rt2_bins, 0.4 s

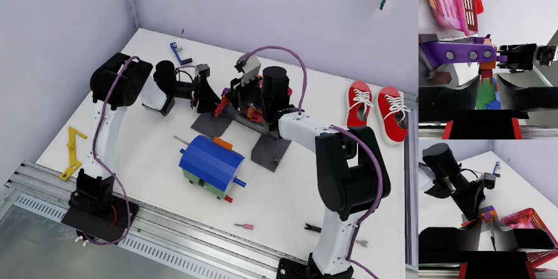R 423 61 138, 50 82 -28, 85 -52 -1, 27. L 393 93 100, 13 -99 1, 1 2 100, 42. Camera -153 -67 800, 50 17 -85, 33 -94 1

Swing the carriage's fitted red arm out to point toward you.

0 128 128 128 129 128 128 176 128 128 128 128 129 128 133
